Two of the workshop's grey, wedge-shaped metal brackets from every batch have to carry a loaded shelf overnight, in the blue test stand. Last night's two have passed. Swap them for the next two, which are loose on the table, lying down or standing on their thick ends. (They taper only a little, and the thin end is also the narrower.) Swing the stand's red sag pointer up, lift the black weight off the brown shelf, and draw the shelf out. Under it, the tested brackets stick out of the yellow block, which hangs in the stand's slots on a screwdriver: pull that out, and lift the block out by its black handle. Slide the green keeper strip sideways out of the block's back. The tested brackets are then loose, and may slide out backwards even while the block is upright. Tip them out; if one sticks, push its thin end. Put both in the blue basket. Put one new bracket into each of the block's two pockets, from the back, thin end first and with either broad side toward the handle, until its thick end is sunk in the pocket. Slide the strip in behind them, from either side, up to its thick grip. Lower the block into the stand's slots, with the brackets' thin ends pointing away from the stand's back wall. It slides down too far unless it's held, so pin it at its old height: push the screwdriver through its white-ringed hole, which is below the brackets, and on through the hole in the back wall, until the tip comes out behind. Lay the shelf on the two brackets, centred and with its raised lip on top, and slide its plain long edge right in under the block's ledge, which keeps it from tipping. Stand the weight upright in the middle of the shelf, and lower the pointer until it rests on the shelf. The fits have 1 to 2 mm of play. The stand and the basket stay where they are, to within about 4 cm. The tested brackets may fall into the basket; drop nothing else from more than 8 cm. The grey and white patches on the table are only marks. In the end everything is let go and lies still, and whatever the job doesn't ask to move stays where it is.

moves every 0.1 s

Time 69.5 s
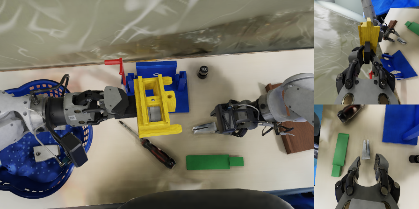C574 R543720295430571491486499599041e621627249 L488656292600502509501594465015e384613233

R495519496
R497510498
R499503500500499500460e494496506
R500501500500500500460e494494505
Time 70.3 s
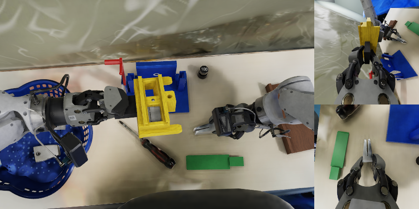C574 R542721294431571489485500599024e619626250 L488656292600502509501594465015e384613234

R509450506509496496490 L500508499501503503490
R509435508517491491490 L500516497501507506490
R504421511524486489490 L500522496501509507490
R503419512526485487490 L500523496502509507490
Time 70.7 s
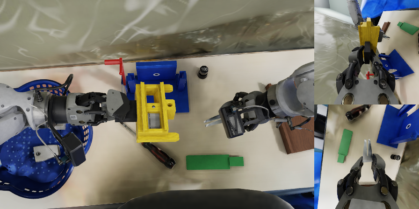C574 R546701296441581496472484595024e624614242 L488660291600508501493594467015e386612237

R501418511527484486490 L501523496502509508490
R501419511528484486490 L501522496502509508490
R489426509527483485490 L500522496502509507490
R479433507527481484490 L500521496502509507490
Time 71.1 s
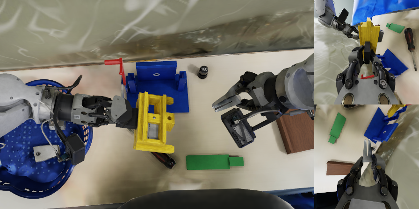C574 R544667300460590520443459571024e622598233 L488670289597520487478594473015e391611243

R458453502525478482490 L501513498501505504490e505504508
R442469500523477482490 L501504499e500505501
R431487495519477481490
R427496495517478482490e425458519
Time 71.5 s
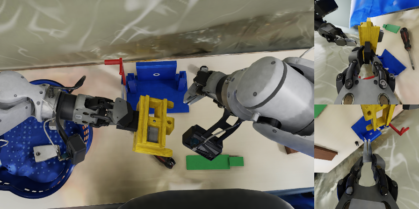C574 R525656301473589537418458540024e608585238 L488672289596522485475593474015e392611245

R442502495512483486490e434466510
R460502497509488489490
R481500499505495494490
R493500499e489494498
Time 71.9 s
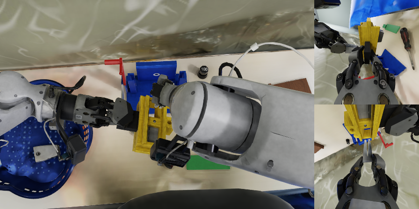C574 R507656300478587544407467519024e589576241 L488672289596522485475593474015e392612245

hold
hold
hold
hold
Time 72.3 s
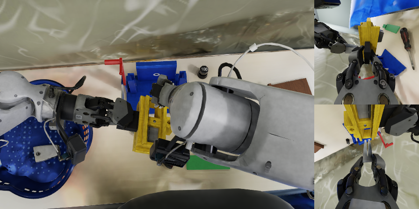C574 R507656300479587544407468519024e588576241 L488672289596522485475593474015e392612245

hold
hold
hold
R498505499500499501490
R496511497501499502490
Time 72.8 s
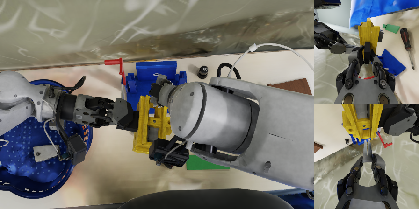C574 R507656300478587544408467519024e588576241 L488672289596522485475593474015e392612245

R496519494e488495498
R495522492e483493498
R497519494
R497517495
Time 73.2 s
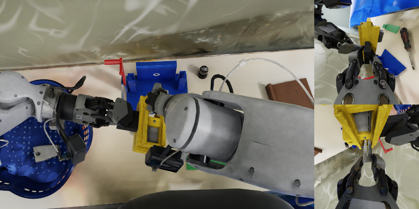C574 R505663298477586545408465518024e583574241 L488672289596522485475593474015e392612245

R497515495
R497514495
R499508497500500499514
R501504498500500499511
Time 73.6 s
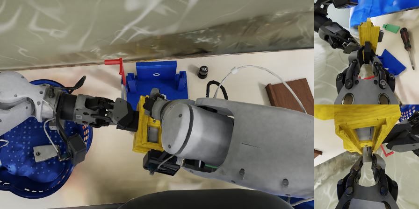C574 R503667297477586545408466519025e581575242 L488672289596522485475593474015e392612245

R501502499500500500509
R500502499e496497497
Re496497497
hold
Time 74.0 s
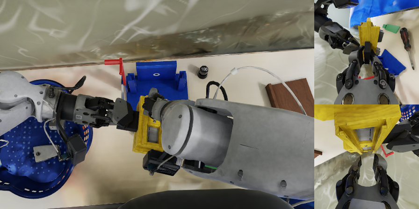C574 R503668297477586545408466519034e580574241 L488672289596522485475593474015e392612245

hold
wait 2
R503490502
R507479505
R519479505496506505500
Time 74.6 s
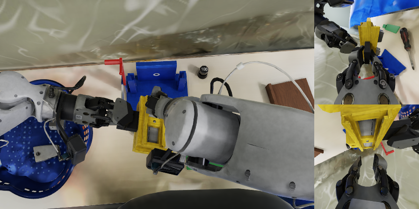C574 R506664297477587544408466520034e584574240 L488672289596522485475593474015e392612245

R529486501491511510500
R540507492485516515500
R543523486483520518500
R546532482481521518515
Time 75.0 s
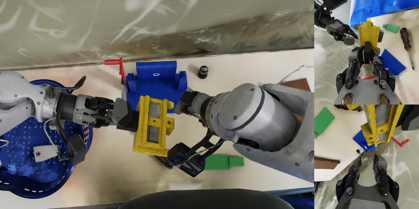C574 R521668293467589532424455548036e602580235 L488672289596522485475593474015e392612245

R545532481480521519515
R544533481480522519510
R544536480479522518500
R541540479478521517500e551556475
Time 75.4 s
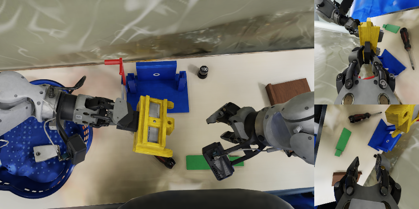C574 R539682285453586519454458579048e622595228 L488672289596522485475593474015e392612245

R540543479478521516500e545560473
R536547478478520514500
R533549479479519511500
R530551479479517508500
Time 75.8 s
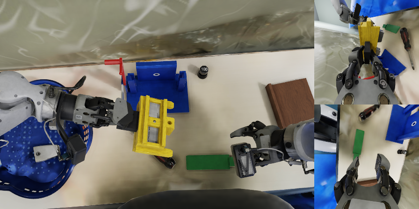C574 R553701277442581507484480597048e635613220 L488672289596522485475593474015e392612245

R528551479479516508500
R522540483484512506500e506522495
R517530488488509503500
R508515495494505502500
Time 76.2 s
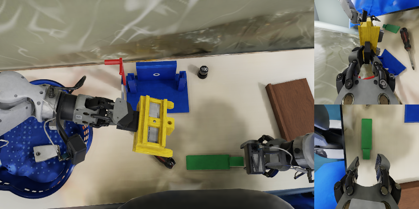C574 R561715271437577500499499600048e637621218 L488672289596522485475593474015e392612245

R503506498
hold
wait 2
R498508500
R496516500
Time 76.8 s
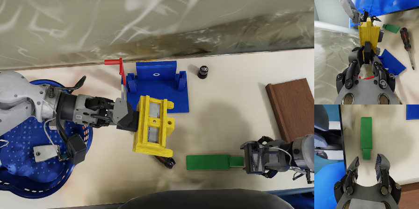C574 R560718271436577501501499600048e636621220 L488672289596522485475593474015e392612245

R496521498
R495522498
R497515498
R498509498
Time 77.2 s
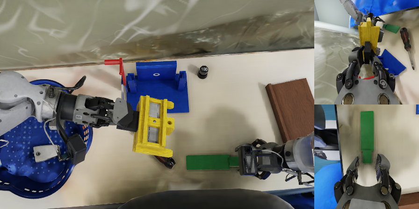C574 R559724270436577500501500600048e635622226 L488672289596522485475593474015e392612245

R499503501500499499460
R500501501500499499460
R501500501500500500463
R501500500500500500474
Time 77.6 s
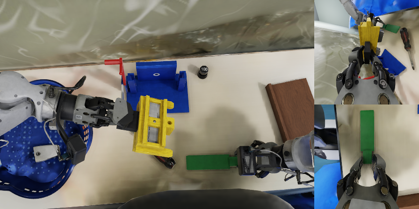C574 R558725270437577500500500600026e634622227 L488672289596522485475593474015e391611244

R500500500500500500474 L506502505500493504490
R500500500500500500474 L512504509500485508490
R500488500 L519502511501477513490
R500476500 L523502514501471516490
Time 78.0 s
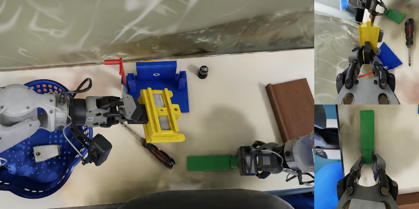C574 R559722270437578499500501600026e635621225 L494676294592536512470589465015e390608241

R503457508493507503490 L526500512501469516490
R507445513485514505490e507493475 L526501512501469516490e512489511
R512442521481518505490e501484485 L529501510501471516490e528487530
R514444523478521506490 L530504510500470517490
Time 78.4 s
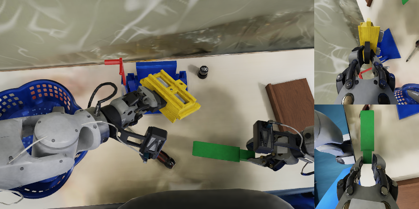C574 R561702273430571493519528594026e635615219 L503677302566555551471582450015e396602246

R518447524477521505490 L527507505499476515490
R519449522476521504490 L524505503500483512490
R517455521478519503490 L514502501500492506490e528500520
R514461519480516502490e479468510 L507499500e507504507
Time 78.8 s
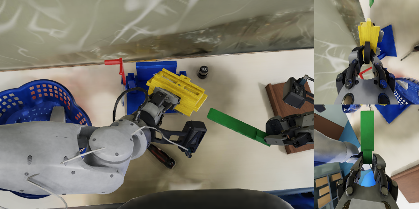C574 R566681281421561491539561569026e627598224 L510678303546563562472577443015e413598258

R501480517488509499490e494494506
R486493515497503500490 L499500502
R487499507 L499500502
R496500502e502504501 L499500502
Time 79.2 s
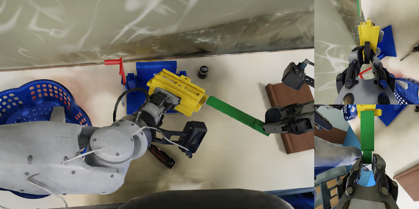C574 R564678285421561491543565563026e625596226 L510678303546563562472577443015e412599258

Re503504498
hold
hold
hold
R498501502
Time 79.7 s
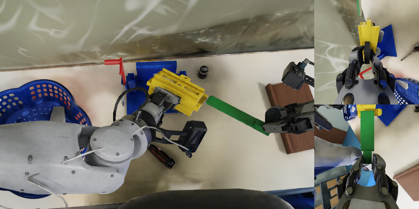C574 R564678286421560492543565563026e626598226 L510678303546563563472577443015e412599258

R495501504
R494501504e508514500
R493501504e511518498
R492500505
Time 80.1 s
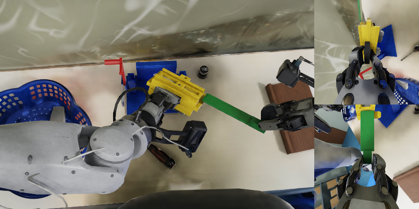C574 R562678287421561492543565563026e628601226 L510678303546563563472577443015e412599258

R491500505
R491501505
R490500505e504512504
R486501508e503514507
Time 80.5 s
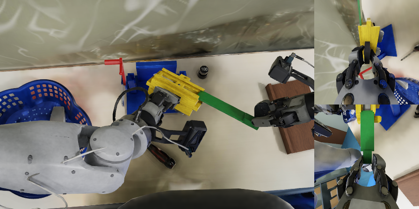C574 R558679290421561492543565563026e627603229 L510678304546563563472577443015e412599258

R482501511
R478501513
R475501515
R473502515e489506521
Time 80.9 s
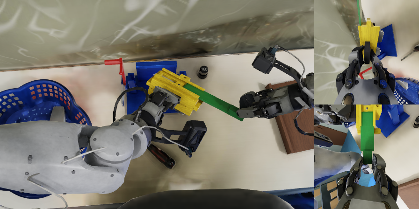C574 R550679295421560492543565563026e625604235 L510678304546563563472577443015e412599258

R473503515e490509520
R473503514
R473502515
R478501512
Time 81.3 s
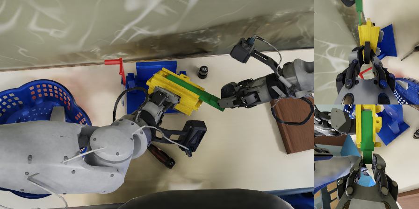C574 R539680301421560492543565563026e619606243 L510678304546563563472577443015e412599258

R483501509
R488501506e495506508
R490501505e497506506
R494500502
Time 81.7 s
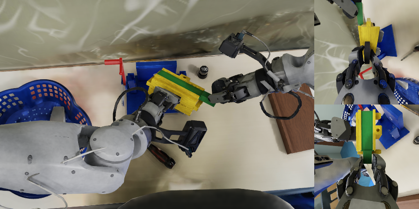C574 R535680304421560492543565563026e617607247 L510678304546563563472577443015e412599258

R498500501
hold
hold
R499499500500500500518
R499499500500500500518
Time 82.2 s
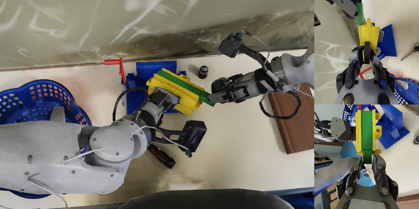C574 R534680304421561492543565563034e617607247 L510678303546563563472577443015e412599258

R499499500500500500516
hold
R511494498
R523489496
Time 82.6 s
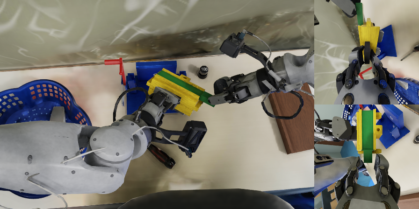C574 R535680304421561491543565563043e617607246 L510678303546563563472577443015e412599258

R531496485503501499500
R532506474507502498500
R513526461510503497511e537522456 L501494507495497502490
R493540456512504496511e533531460 L503487513489494505490
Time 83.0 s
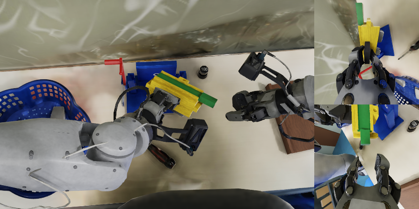C574 R545686293425567502549553569049e628610233 L509679304542569559471572437015e414598259

R473544452511502493508 L506472526484490508490
R464544456511501489500 L508463533479488509490
R451539465510497483500 L504466536478485508490
R443536471507495478500 L498474535478483508490
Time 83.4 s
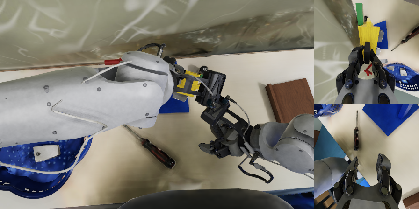C574 R530703282441579517561530573054e625613238 L510670314521590537476542412015e426593261

R436531476507493475500e427491579 L489487532477482508490e537506515
R435530477506492474500e410504575 L486493531478481506490e538514516
R444522481504493481500 L484505525478481505490
R457516486503494487500 L485509522481483505490
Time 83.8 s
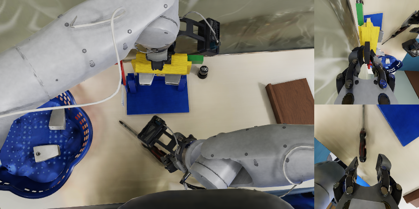C574 R509712276467592522562503578054e597611263 L504667324506599510497510401015e441596267

R479509493502497493500 L490517514489490503490
R492503496 L496522507496496501490
R500501499 L499516500e506501500
L499506500e505496499
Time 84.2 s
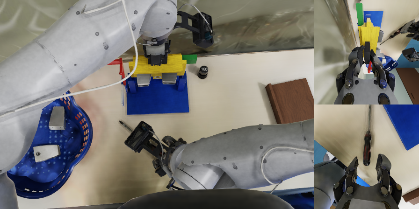C574 R505714275470593523561500580054e589612266 L503674326504600502504502400015e447601269

L498498502
L499495502
L500496501
L500496501
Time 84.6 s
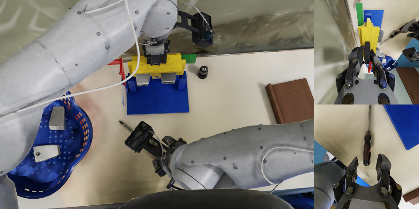C574 R505714275470593523561500579054e589612266 L503674327503600503504503400015e448600269

L500498501
hold
hold
R499509500 L500502500
R498518501 L500506500501499500490
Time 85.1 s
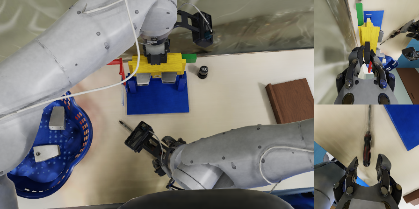C574 R505716275471593523561500579054e588613266 L503674327504600503504503400015e448600268

R498523501 L499510500
R498523501 L498513500
R498516500 L498515500
R499509499 L498519498e501502501
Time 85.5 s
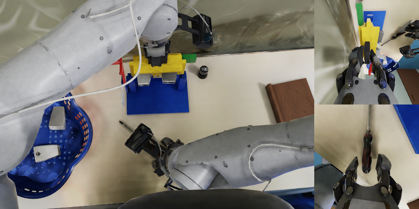C574 R504723275471593522561500579054e585618268 L503677327504600505504505400015e447601269

R499503500500500501460 L498527497e501506502
R499501500500500501460 L497532498
R499500500500500500460 L499536498
R500500501500500500470 L499538496
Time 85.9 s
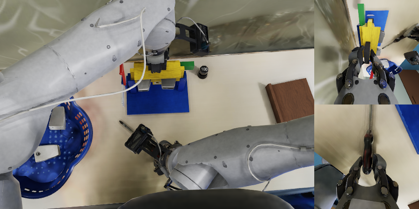C574 R504724275470593522561500579030e586619268 L503687328504600505504505400015e448604270

R500487501499502502470 L499531497
R500474500498504504470 L499525497
R498474501495513514490 L499515497e496512503
R498481502491522522490 L498509497e495509503
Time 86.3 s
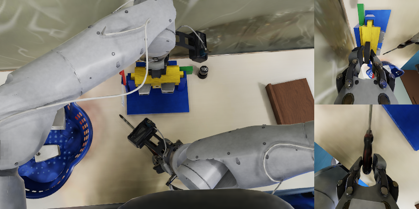C574 R503717275464591522567509574030e592618266 L503694327503600505504505400015e448608271

R501489500488527525490 L499506497
R501490500488527526490 L499506498
R502496499489526526490 L499506498
R503500499490526526490 L499506498
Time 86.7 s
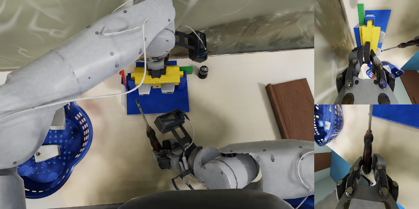C574 R503713276439574529578550538030e613637255 L503694327503600505504505400015e448608271

R504506498490525525490e532549463 L499505498
R505509498490525525490e524546463 L499505498
R504509506493517517490 L499505498
R503508512495508508490 L499504498
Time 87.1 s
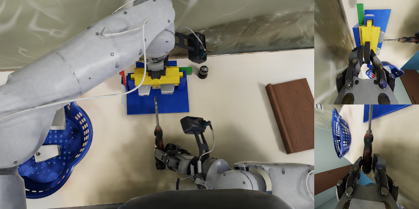C574 R504715277429558540567574511029e621651244 L503695327503600504504504400015e448609271

R501501514499503503490
R501499505
hold
R499498500
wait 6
R500500503501501500490
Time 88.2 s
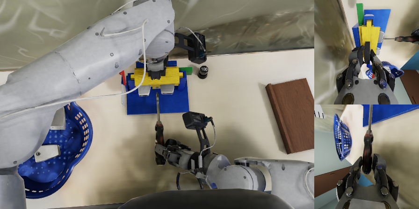C574 R504715280429557541566575509029e621651244 L503695327503600504504504400015e448609271

R499501505
R498502507
R498502509501500500490
R499501511
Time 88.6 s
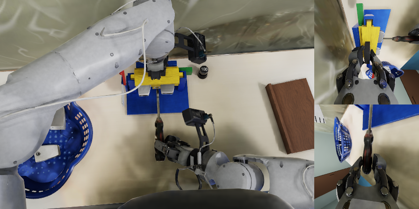C574 R504716283429557542566575510029e620651245 L503695327503600504504504400015e448609271

R499500512
R499499515
R499499517
R499499520
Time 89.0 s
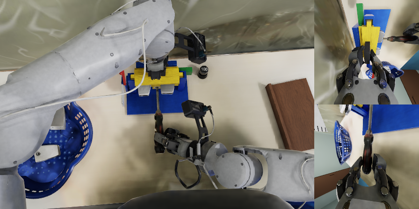C574 R504716288429557542566575510029e619651247 L503695327503600504504504400015e448609271

R499500521
R499500518
R499500515e497504502
R499499516e497504501
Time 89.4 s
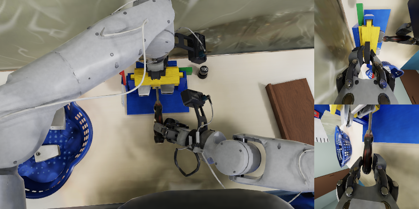C574 R503716294429557542566575510029e618651248 L503695327503600504504504400015e448609271

R499500517
R499500518
R499500519
R499500513
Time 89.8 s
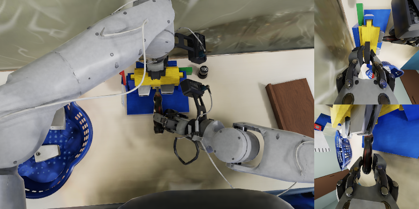C574 R503716302429557542566575510029e616651250 L503695327503600504504504400015e448609271

R499500505
hold
hold
R500500500500500500526 L500500500500500500527
